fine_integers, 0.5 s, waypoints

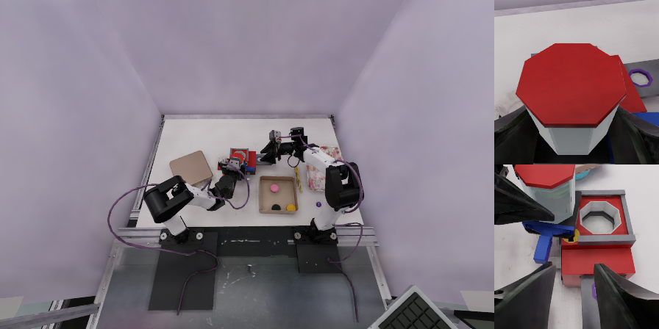R 348 -67 170, 6 97 -25, 100 -6 -1, 35. L 321 58 138, 98 -20 -4, -20 -98 0, 63. Camera -164 14 945, 51 -1 -86, 0 -100 1
34782,-6679,16976,-14462,-13452,-11119,3538,32071,5817,13779,21510,-2180,20741,6294

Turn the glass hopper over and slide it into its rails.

34767,-6675,16980,-14468,-13433,-11091,3466,32810,6055,13675,22413,-644,21714,4308
